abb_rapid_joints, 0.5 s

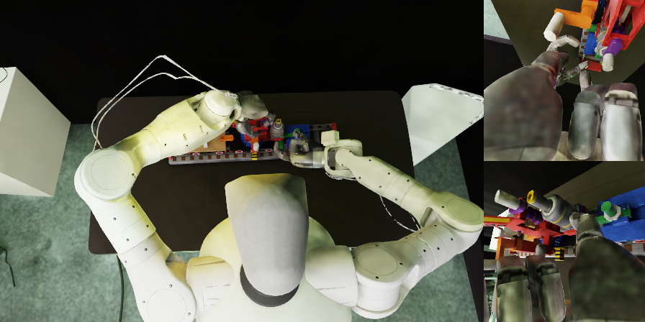R joints 58 -62 12 105 128 -33 -12, 452 -110 178, 86 42 -30, 43 -90 -2, 56, tips -38 -63 203, -35 -127 203, -15 -76 99, 4 -80 92, 22 -87 79. L joints 123 -28 -37 93 -74 10 11, 451 -22 271, -17 -18 -97, 71 -70 1, 28, tips -34 86 194, -32 121 193, -12 79 97, 5 80 91, 24 86 80. Camera 3 52 1301, 32 -1 -95, -7 -100 -1
T_ROB_R: MoveAbsJ [57.6,-61.5,12.1,104.7,128.2,-32.9,-12.4], vmax, fine, tool0;
T_ROB_R: g_MoveTo 56.2;
T_ROB_R: Set_thumb [-38.0,-63.1,203.4];
T_ROB_R: Set_index [-34.5,-127.4,202.8];
T_ROB_R: Set_middle [-15.5,-75.7,99.4];
T_ROB_R: Set_ring [3.7,-80.2,92.1];
T_ROB_R: Set_little [22.1,-87.1,79.1];
T_ROB_L: MoveAbsJ [123.5,-27.5,-36.5,92.9,-74.1,10.1,10.7], vmax, fine, tool0;
T_ROB_L: g_MoveTo 27.6;
T_ROB_L: Set_thumb [-34.3,85.9,194.4];
T_ROB_L: Set_index [-32.1,120.6,193.5];
T_ROB_L: Set_middle [-12.3,79.2,97.3];
T_ROB_L: Set_ring [5.3,80.3,91.2];
T_ROB_L: Set_little [24.5,85.6,80.4];

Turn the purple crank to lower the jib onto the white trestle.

T_ROB_R: MoveAbsJ [59.6,-60.0,12.5,102.5,129.7,-36.2,-11.0], vmax, fine, tool0;
T_ROB_R: g_MoveTo 58.0;
T_ROB_R: Set_thumb [-37.8,-63.8,203.3];
T_ROB_R: Set_index [-34.4,-127.3,202.8];
T_ROB_R: Set_middle [-15.4,-75.6,99.5];
T_ROB_R: Set_ring [3.8,-80.2,92.2];
T_ROB_L: MoveAbsJ [120.9,-24.0,-35.1,87.2,-70.7,10.9,9.1], vmax, fine, tool0;
T_ROB_L: g_MoveTo 30.0;
T_ROB_L: Set_thumb [-33.9,86.7,194.0];
T_ROB_L: Set_index [-32.1,120.5,193.4];
T_ROB_L: Set_middle [-12.2,79.1,97.4];
